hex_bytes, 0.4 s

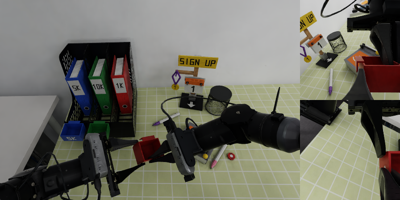R -9 421 178, -83 54 -9, -30 -31 90, 2. L -54 405 184, 89 24 39, 31 31 -90, 50. Camera 591, -3 74 67, 100 5 0

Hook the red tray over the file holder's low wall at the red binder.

8077FA7F880181580BFFF7FF7FB7FD80180C7F95A4
